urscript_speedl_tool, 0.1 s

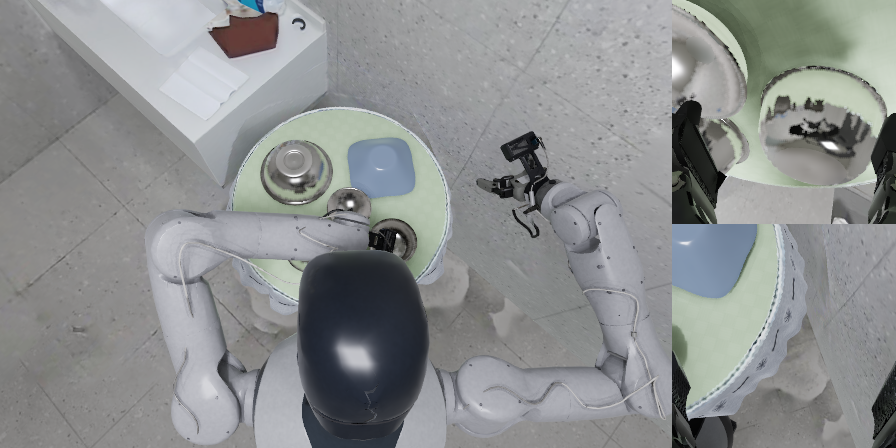R 368 908 441, -36 62 70, 89 0 45, 120. L 3 1055 313, -4 96 27, -21 26 -94, 99. Camera 1142, -1 95 32, 100 1 0

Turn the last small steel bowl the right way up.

speedl(in_tool([0.000, 0.000, 0.000, 0.00, 0.00, 0.00]), a=5) # right
rq_move(1) # right
speedl(in_tool([0.007, 0.020, 0.060, -0.01, 0.13, -0.03]), a=5) # left
rq_move(68) # left
